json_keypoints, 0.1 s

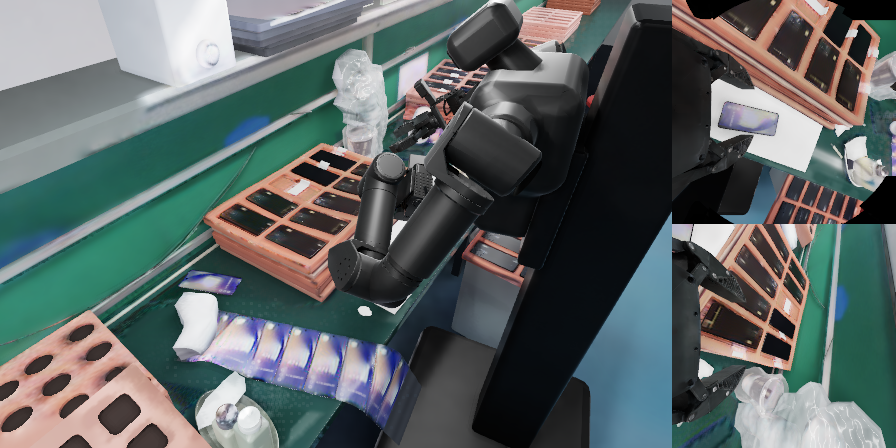R 367 -322 210, 77 23 -59, 27 -96 -4, 108. L 205 -54 109, 22 -40 -89, -93 -35 -8, 88. Camera -60 831 839, 37 -69 -62, -88 -47 0
{"right": {"points": [274.8, -350.6, 280.8, 350.4, -260.8, 212.1, 384.3, -384.1, 207.5]}, "left": {"points": [177.8, -5.9, 216.1, 154.3, -72.6, 105.2, 255.0, -35.2, 113.7]}}

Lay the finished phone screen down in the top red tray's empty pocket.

{"left": {"points": [181.6, -27.5, 197.2, 148.7, -84.4, 83.2, 252.9, -55.2, 90.1]}}
